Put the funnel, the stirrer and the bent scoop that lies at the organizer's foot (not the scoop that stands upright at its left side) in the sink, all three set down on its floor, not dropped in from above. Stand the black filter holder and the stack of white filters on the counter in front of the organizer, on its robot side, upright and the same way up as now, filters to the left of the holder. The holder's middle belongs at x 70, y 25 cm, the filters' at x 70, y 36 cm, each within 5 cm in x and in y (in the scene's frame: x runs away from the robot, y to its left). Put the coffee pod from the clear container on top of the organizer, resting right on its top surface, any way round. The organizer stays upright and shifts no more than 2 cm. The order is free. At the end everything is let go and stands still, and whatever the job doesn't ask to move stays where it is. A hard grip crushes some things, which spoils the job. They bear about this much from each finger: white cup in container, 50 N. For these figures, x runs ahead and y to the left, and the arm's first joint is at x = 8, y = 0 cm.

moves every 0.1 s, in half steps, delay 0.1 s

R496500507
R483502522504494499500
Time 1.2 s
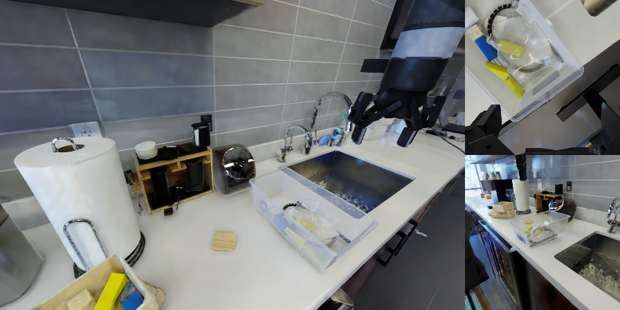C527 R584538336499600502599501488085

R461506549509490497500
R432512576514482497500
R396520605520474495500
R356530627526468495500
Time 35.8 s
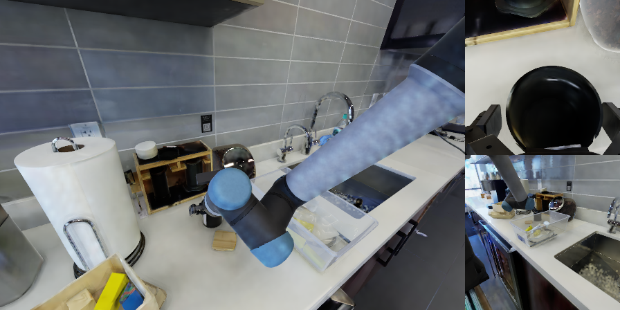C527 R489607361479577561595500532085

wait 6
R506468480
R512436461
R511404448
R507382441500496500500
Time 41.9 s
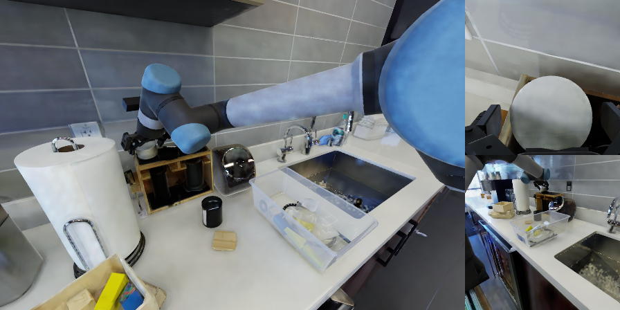C527 R433564385453576544569500573085

hold
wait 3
R500500500500500500460
R500500500500500500460
R500500500500500500460
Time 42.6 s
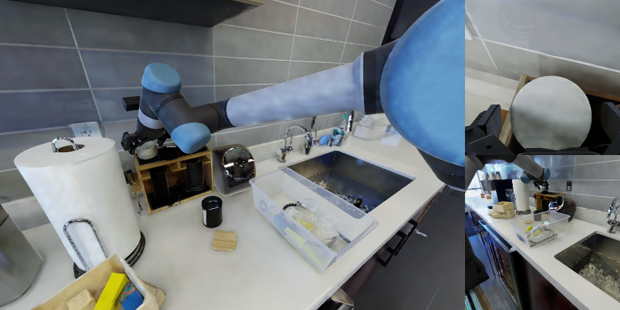C527 R433564385453576544569500573085

hold
R500500500500500500460
R500500500500500500460
R500502500500500500460
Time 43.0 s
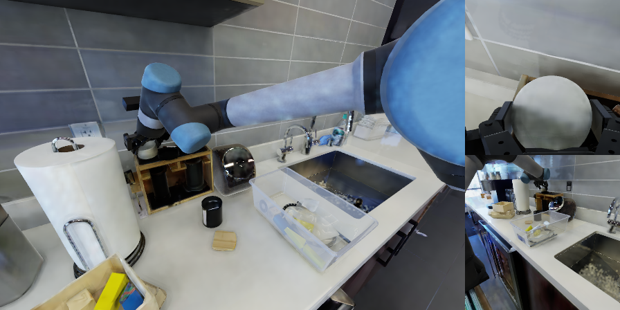C527 R433564385453576544569500573063

R500502500500500500460
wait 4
R506478492
R513456482
R535430453
R555410425
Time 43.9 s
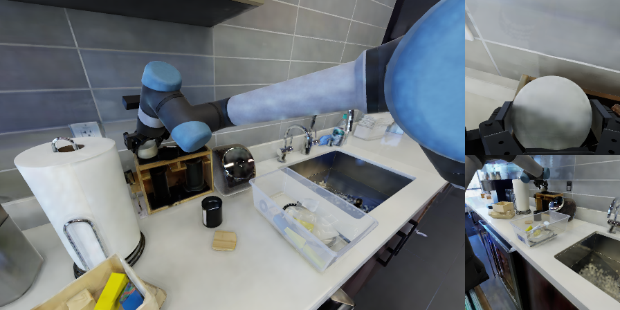C527 R434562385453576544569500573063

R573398400
R586392384
R568416407
R573416402
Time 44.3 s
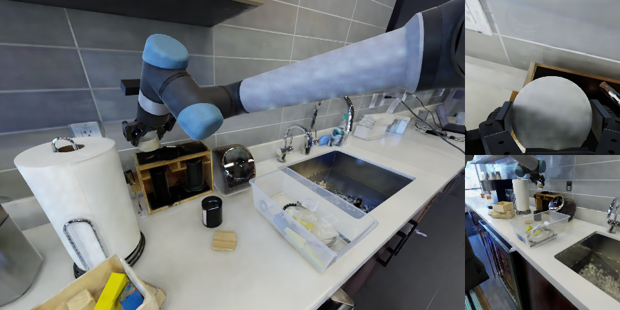C527 R441551375453576544569500573063

R576414400
R560432421
R544450441
R525470465
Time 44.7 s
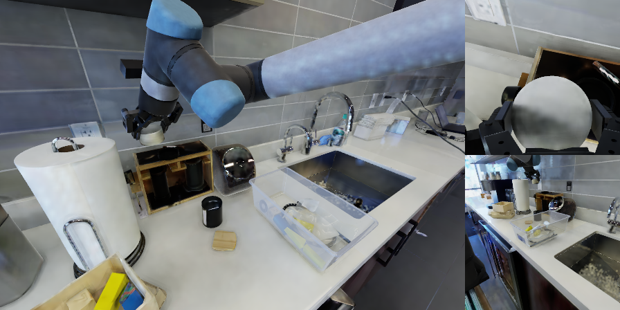C527 R450542364453576544569500573063

R512484480
R504492490
hold
R496502504
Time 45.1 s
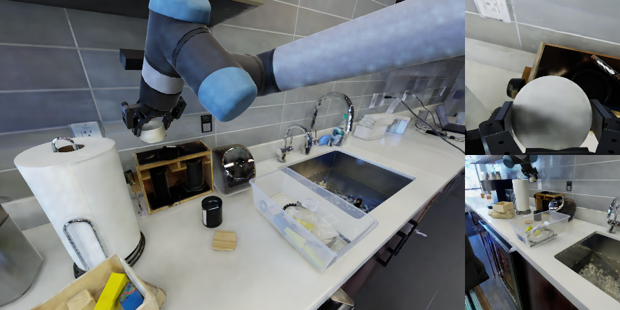C527 R453539360453576544569500573063

R494504506
R494504506
R494504506
R496504507
R497504506
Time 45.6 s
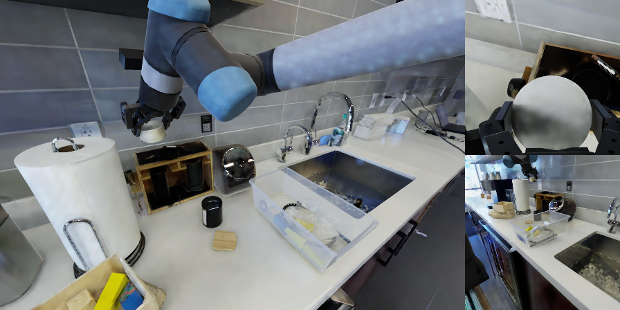C527 R452539360453576544569500573063

R498502504
hold
hold
hold
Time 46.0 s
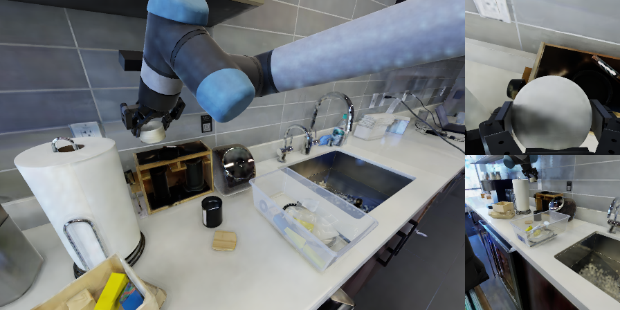C527 R452539360453577544569500573063

R499516499500502500490
R497566494499508499490
R495640486499516499490
R502720470497524497490
R517788454497532497490
R519744457497528497490
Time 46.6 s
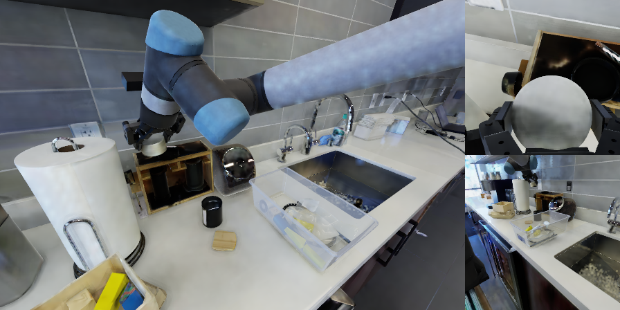C527 R451552360456577546573500569063

R538766441499530499490
R535694453499522499490
R552712439500526500490
R568716429501528499490
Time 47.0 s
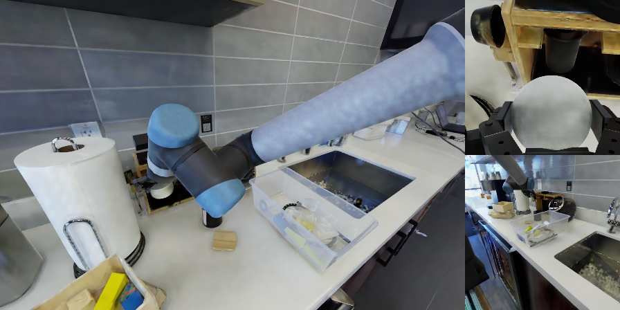C527 R454582355462577551580500560063

R578712425503528500490
R572676434503524500490
R556622452501516499490
R537574467500510500490
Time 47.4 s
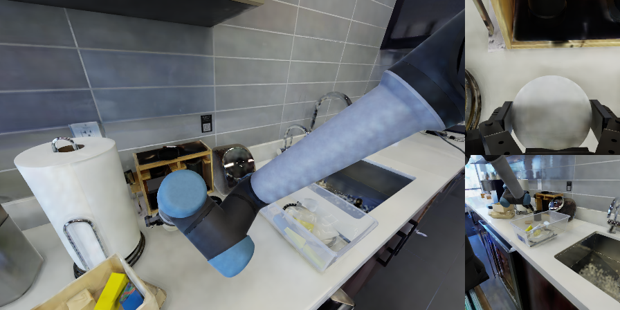C527 R461606347467577555586500551063

R523542481
R513522488
R507514490
R506508492
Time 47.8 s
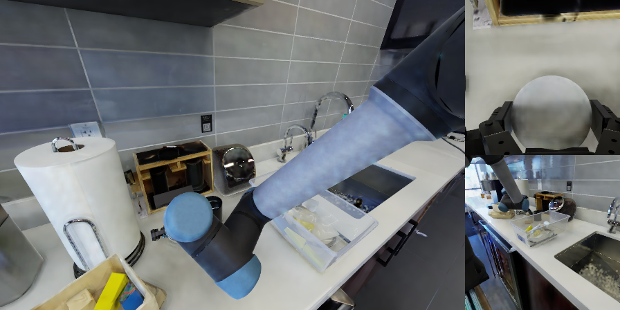C527 R465612345469576556588501548063

R504506493
R503504494
hold
hold
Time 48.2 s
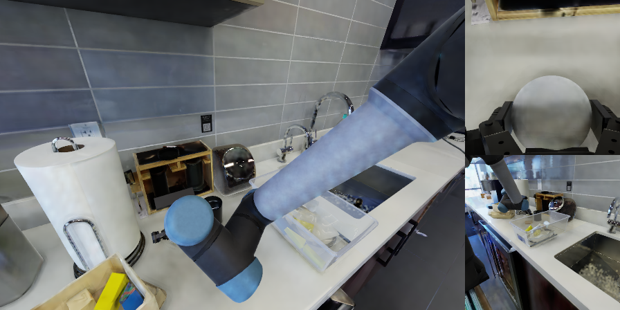C527 R465613344469577556588500548063

hold
hold
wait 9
R499498501500500500522
R499498501500500500522
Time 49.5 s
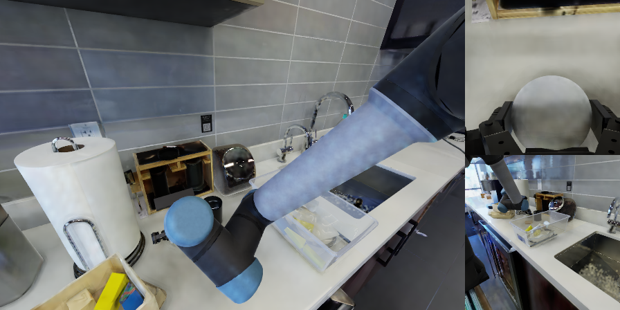C527 R465613344469577556588500548063

R500500503500500500522
R501500501500500500522
R501500501500500500522
R500500500500500500508
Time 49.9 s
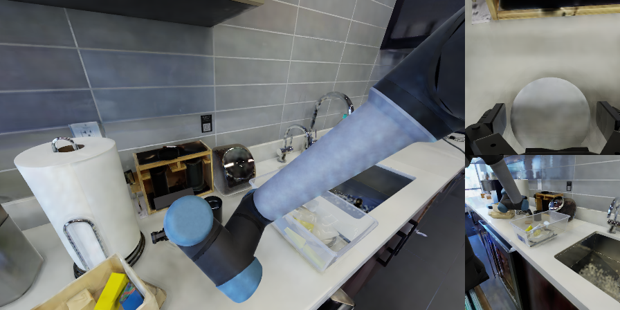C527 R465613344469577556588500548081

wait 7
R509468483
R519436468
R516398482496488496500
R511370500490478490500
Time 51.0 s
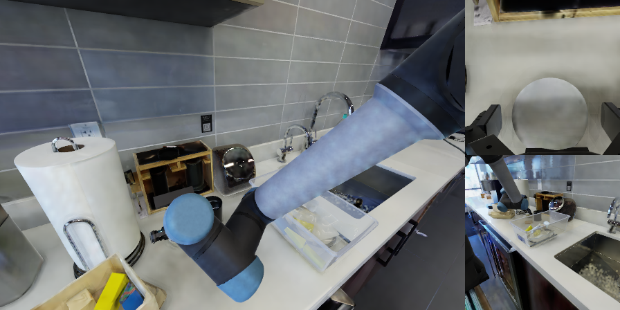C527 R466610343469577556588500548085

R501354527485466487500
R493346551481458483500
R487340568478454483500
R489374558482464487500
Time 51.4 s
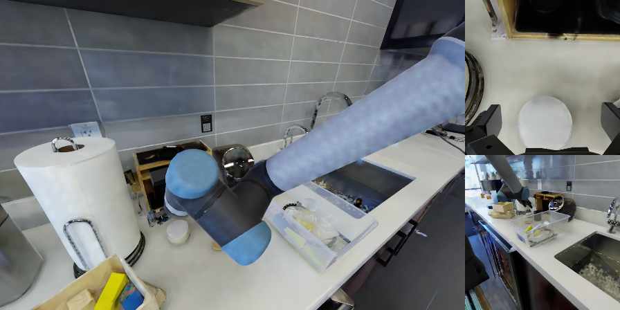C527 R466594345467581548581499558085

R487372562482462487500
R484374573483466488500
R480368589486468488500
R475368610489476491500
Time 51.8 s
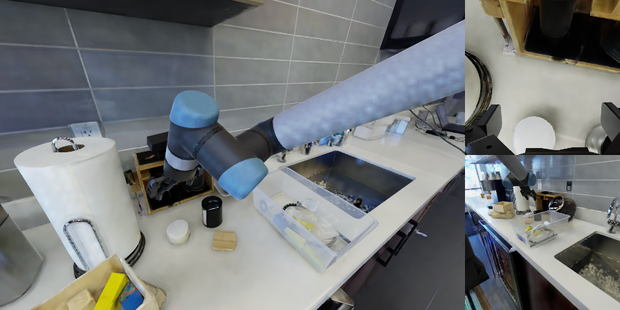C527 R464579353466587536571499570085

R472370624493484496500
R478400599496492498500
R477408606
R477412611
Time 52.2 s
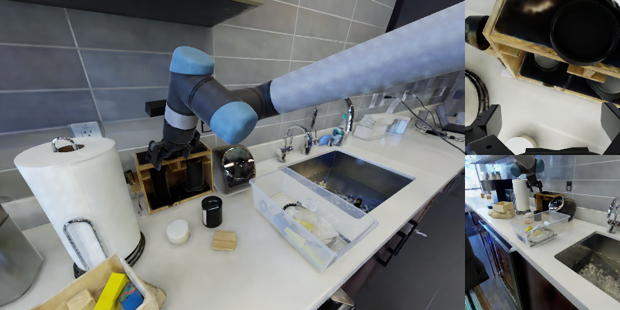C527 R461564365465589530565500576085

R480434589
R487454565
R494474539
R497488520
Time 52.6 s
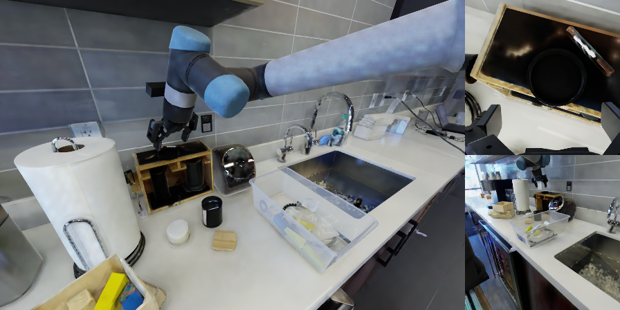C527 R458556376465589530565500576085

R498496510
R500500506
hold
hold
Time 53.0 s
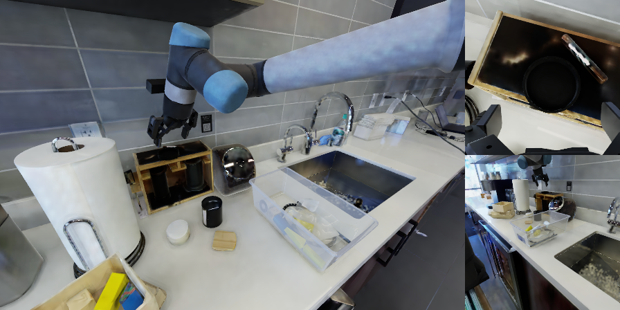C527 R458555378465589529565500576085

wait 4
R486524514
R458572540
R444596554
R450584548
R464562535
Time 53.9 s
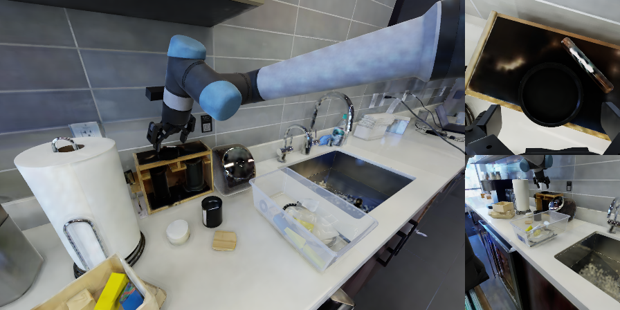C527 R454561381465589529565500576085

R478534521
R488516511
R494506506
R497502503
